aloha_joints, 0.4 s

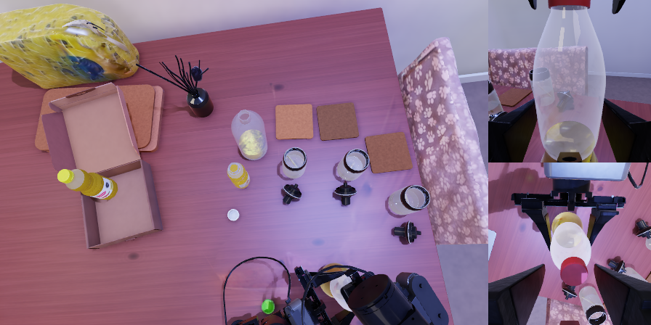R joints 38 84 97 -94 -1 99, 195 -140 239, 11 12 -99, 86 49 15, 56. L joints -67 111 40 71 -4 5, 211 -140 142, 47 -88 -1, -88 -46 -10, 65. Camera 298 -5 851, 25 12 -96, 1 -99 -12
[-1.170, 1.939, 0.702, 1.232, -0.062, 0.082, 0.74, 0.670, 1.471, 1.694, -1.641, -0.023, 1.733, 0.64]

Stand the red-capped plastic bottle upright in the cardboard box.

[-1.160, 1.906, 0.691, 1.216, -0.045, 0.021, 0.27, 0.548, 1.432, 1.683, -1.641, -0.026, 1.668, 0.64]
